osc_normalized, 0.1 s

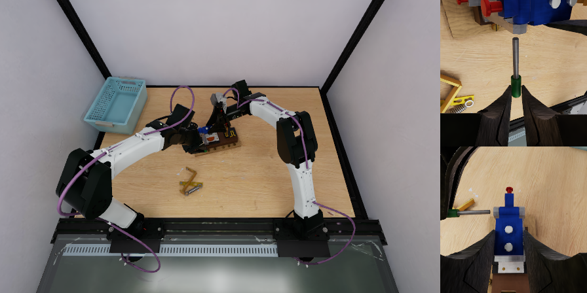R 390 42 133, -27 93 -25, 96 26 -5, 34. L 294 61 125, 39 -41 -82, 23 -82 52, 11. Camera -119 -3 849, 50 0 -86, 0 -100 0

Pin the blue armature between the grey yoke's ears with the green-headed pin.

[0.000, -0.001, -0.002, 0.005, -0.012, -0.001, 0.55, 0.001, -0.006, 0.001, -0.005, -0.001, -0.001, 1.00]
